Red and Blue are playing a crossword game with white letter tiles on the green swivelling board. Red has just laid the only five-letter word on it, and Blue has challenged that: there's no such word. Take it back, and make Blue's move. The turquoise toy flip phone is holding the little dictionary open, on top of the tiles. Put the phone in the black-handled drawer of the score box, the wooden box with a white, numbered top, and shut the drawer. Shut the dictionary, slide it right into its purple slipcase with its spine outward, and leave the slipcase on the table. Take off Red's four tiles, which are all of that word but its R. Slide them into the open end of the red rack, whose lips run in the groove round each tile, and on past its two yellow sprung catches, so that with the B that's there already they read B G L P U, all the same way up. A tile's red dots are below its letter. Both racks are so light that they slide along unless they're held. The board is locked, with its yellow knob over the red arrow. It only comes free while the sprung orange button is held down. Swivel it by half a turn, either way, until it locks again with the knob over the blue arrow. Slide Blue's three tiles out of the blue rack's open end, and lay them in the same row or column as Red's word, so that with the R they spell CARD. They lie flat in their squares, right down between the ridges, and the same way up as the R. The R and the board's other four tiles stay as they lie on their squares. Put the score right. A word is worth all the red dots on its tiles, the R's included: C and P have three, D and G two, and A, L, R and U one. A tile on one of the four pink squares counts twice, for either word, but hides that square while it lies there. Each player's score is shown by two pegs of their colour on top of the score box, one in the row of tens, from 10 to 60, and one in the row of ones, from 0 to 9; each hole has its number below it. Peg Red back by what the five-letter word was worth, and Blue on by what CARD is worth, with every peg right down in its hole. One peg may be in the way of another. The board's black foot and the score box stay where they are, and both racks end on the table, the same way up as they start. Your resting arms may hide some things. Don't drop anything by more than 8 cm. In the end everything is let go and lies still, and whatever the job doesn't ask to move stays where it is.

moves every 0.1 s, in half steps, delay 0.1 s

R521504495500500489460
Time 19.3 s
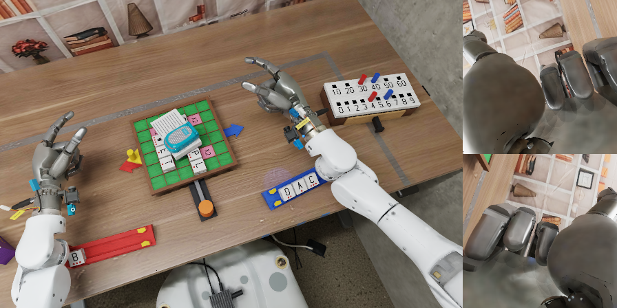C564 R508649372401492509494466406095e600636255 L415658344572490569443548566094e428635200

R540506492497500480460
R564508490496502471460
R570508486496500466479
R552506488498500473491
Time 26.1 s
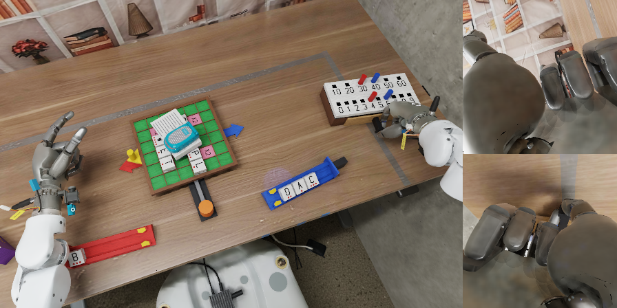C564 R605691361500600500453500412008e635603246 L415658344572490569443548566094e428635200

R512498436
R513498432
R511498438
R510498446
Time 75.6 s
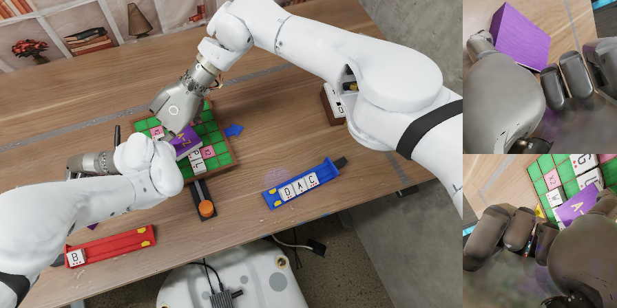C564 R466667350469587539580501560092e549581307 L413687306459553426413501549082e441588263

R507540498
R504540500
R498538499 Le512492507
R498538499 Le514490508
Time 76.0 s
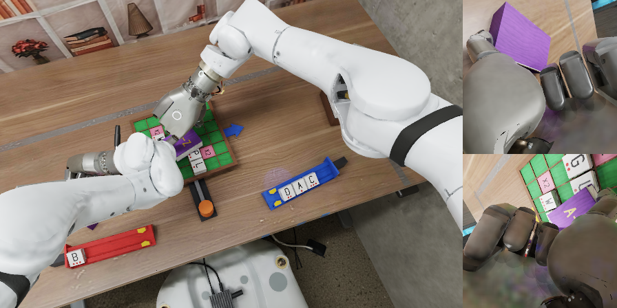C564 R467673350469587540580501560092e547583306 L413687306459553426413501549082e441588263

R498524499500502500475e486510492 L501502498499502502514
R501512498500502500475 L501502498499502502514
R504504500501500498490 L501502496500500500508
R504504501501500498495
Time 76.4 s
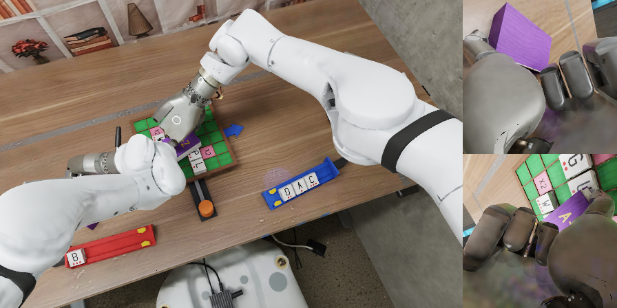C564 R466676350469586540580501560076e544585304 L413688306458553426413500550091e443587264

R504504501501500498495
R504504500501500498495 L501498503
R504504500501500498505 L498468506
R504504500 L496440509503502499500
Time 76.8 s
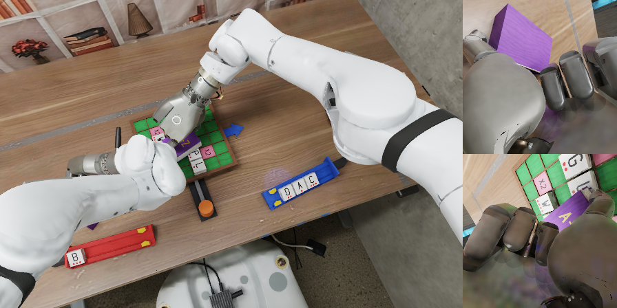C564 R466676350469586540580501560076e545585304 L413687306458553426413501549092e442586264

R504504501 L492444505514510492500
R502502501 L491464495518518481500
R502502501 L497486486508512484500
L501494492502502494500e483480493
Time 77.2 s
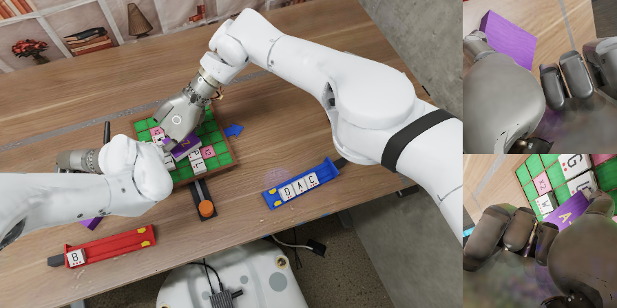C564 R466676350470587540580501560076e544585304 L411679306457561434417502556092e432576263

Le507492505
L500496504
L497496503
hold
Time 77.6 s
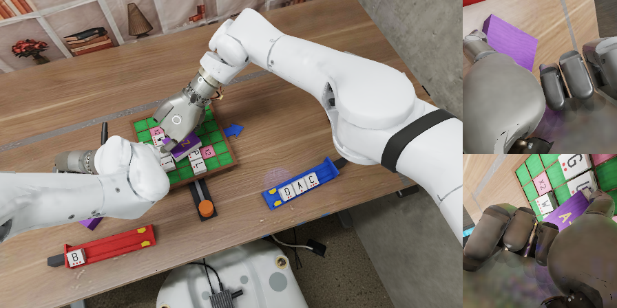C564 R466676350470587540580501560076e544585304 L412679306457562434417503556092e430574262

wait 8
L498500499505500491500
L500500496508500495500
L497500490514498492500
R497474501502508501500 L498500489528498487500e512420509
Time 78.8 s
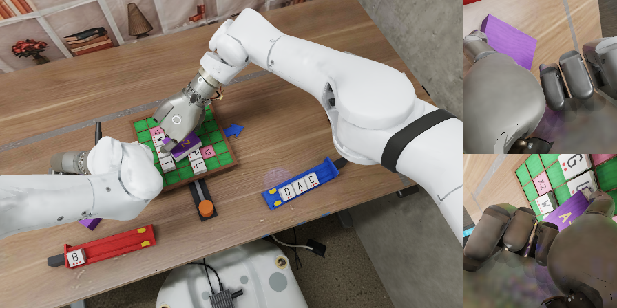C564 R466676350470587540580501560076e546585305 L411679305461565435417505556092e427572260

R492444503503518499500 L493492491541498484500e472424485
R467432491506524502500 L489490485548496480460e428446453
R430426471505528508500 L488490476551494475460e392472424
R440448466503516510500 L493490478540494479480e410480433
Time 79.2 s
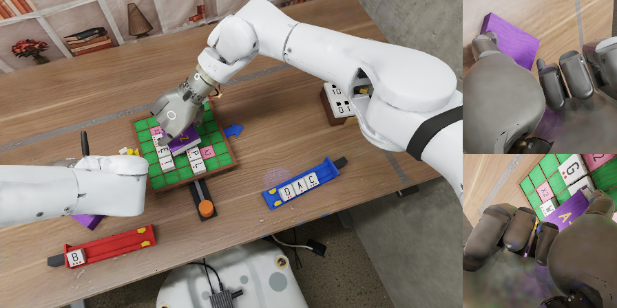C564 R465670351480586547589496546076e555583308 L410680304467578447417503556060e423564258

R445468466503518508500 L494492476538494478500e407494419
R440478466504530506500 L495498481537496478500
R426480454503534508500 L493508474535496477500
R423480455505534508500 L495514468534496474500
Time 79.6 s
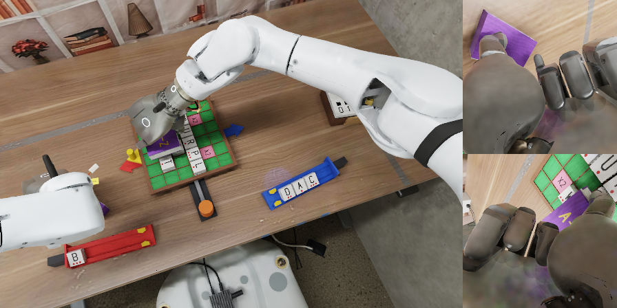C564 R456666345489583554596495528076e560588307 L408678301480593471416499554050e406563242

R424484458506534507500 L494514466534496474500e444504395
R422486452505534508500 L490512464533496476500e454508392
R422492452503534508500 L486508469534496479500
R426498454504534506500 L488512465532494478500
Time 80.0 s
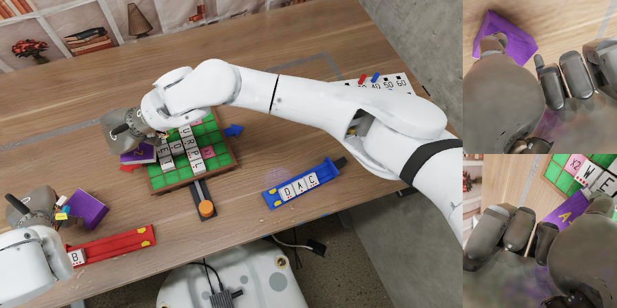C564 R444666339503580560600495502076e557598303 L406680297496600495415499553050e395566221

R428508453504534506500 L489516463530494477500
R430520453504536506500 L490518466530494477500e493536386
R444544457502530505500 L493538474522496483500e499538435
R455554466500520504500 L495556479511496489500
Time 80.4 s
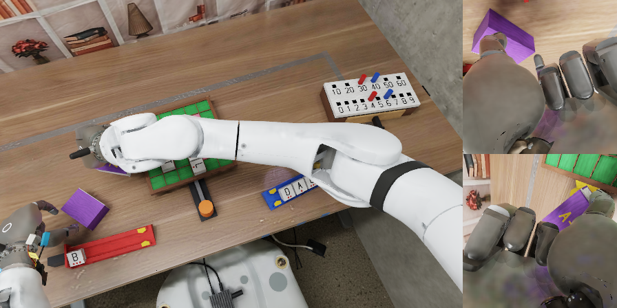C564 R432669333517576562597498477076e547606296 L404682293510598518414499551050e392571201

R470554478499516502500 L500552489506498496500
R478542485499512502500 L504536501
R481532488499508504500 L508528507
R485526494499508504500 L508518512
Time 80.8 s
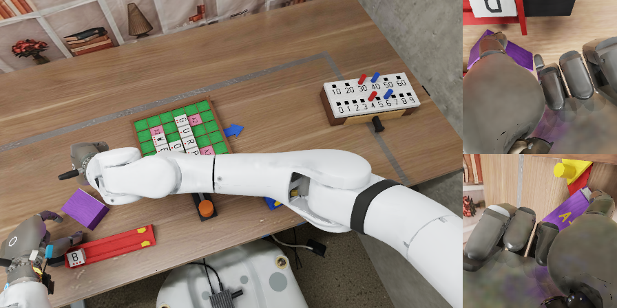C564 R427680328523576561595498467076e539611289 L404690292513597523413500549050e392576202

R487516495499506502500 L507514509e501516503
R487510495 L503508503e501514492
R486508497 L501504498
R487508499500504504500
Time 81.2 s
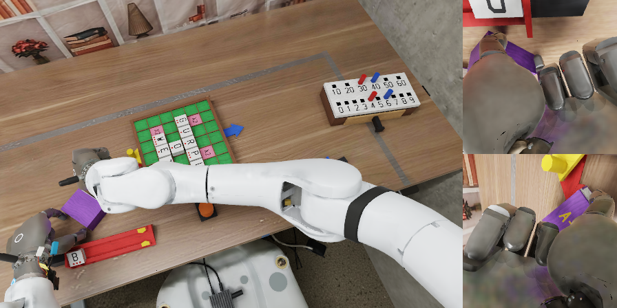C564 R426684328525575561594498465076e536612286 L405692294513597523413500549050e393578203

R488508498
R487508495 L503502499
R488508498 L503502499
R491504496
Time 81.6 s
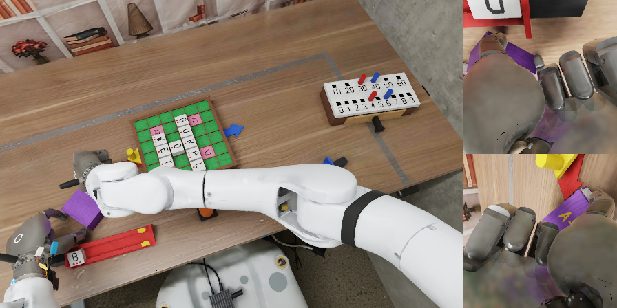C564 R425687328525575561593499463076e535613285 L404692294513597523413500549050e393579203

R493500495 Le500506489
R493500495 Le500506489
R493500495
R493498495
